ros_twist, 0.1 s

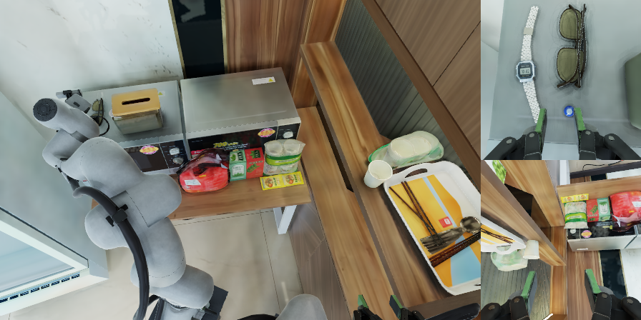R 102 -271 618, 70 25 -67, -37 93 -4, 57. L 365 799 355, 38 32 -87, 60 -80 -3, 33. Camera -88 -41 1331, 48 20 -85, 39 -92 0

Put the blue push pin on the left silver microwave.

right_twist: {linear: {x: 0.000, y: 0.000, z: 0.000}, angular: {x: 0.00, y: 0.00, z: 0.00}}
right_gripper: {position: 0.056}
left_twist: {linear: {x: -0.007, y: -0.004, z: 0.027}, angular: {x: 0.00, y: 0.00, z: 0.00}}
left_gripper: {position: 0.033}
